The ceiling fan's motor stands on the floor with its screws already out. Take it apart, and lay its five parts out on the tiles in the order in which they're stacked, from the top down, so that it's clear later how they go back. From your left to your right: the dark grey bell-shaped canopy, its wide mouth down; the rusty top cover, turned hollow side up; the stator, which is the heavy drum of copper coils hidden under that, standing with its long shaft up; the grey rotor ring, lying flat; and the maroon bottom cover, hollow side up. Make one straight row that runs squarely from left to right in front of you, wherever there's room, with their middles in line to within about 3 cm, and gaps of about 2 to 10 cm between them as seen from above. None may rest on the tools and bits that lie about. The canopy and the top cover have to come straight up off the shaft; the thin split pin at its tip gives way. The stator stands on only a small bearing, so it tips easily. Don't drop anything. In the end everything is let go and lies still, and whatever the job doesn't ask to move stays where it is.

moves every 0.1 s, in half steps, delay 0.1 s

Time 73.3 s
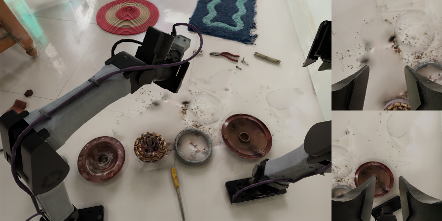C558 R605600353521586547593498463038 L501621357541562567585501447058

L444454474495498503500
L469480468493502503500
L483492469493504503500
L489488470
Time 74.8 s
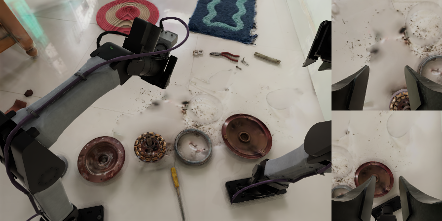C558 R605600353521586547593498463038 L495621357537567564586501449058

L495480483
L495480483
L495480483
L495480485
L495480485
L496482487
L498488489
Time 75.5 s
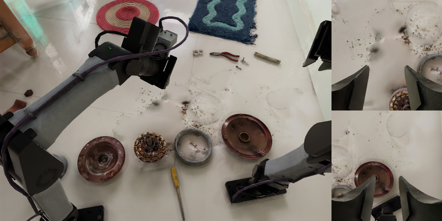C558 R605600353521586547593498463038 L495620356538567564586501449058

L498490489
L499492492
L499492492
L499492492
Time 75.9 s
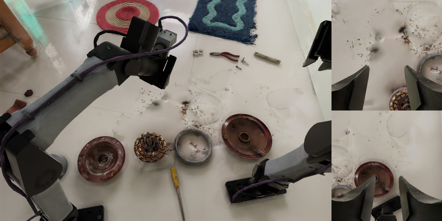C558 R605600353521586547593498463038 L495620355538567564586501449058

L499492494
L499492492
L499492494
L499492494
L499492494
L499492494
L499492494
L501492494
L501496496
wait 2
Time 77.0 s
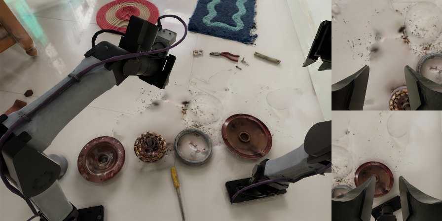C558 R605600353521586547593498463038 L494619355538566565586501449058

hold
hold
hold
hold
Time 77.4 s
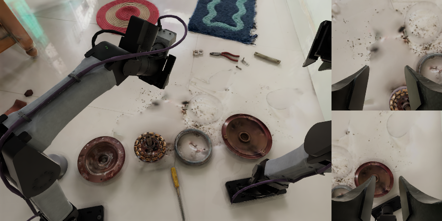C558 R605600353521586547593498463038 L494619355538566564586501449058

hold
hold
hold
hold
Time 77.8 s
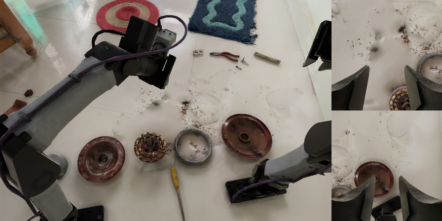C558 R605600353521586547593498463038 L494619355538566564586501449058

hold
hold
hold
hold
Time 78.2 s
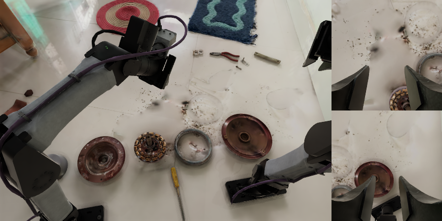C558 R605600353521586547593498463038 L494619355538566564586501449058

done
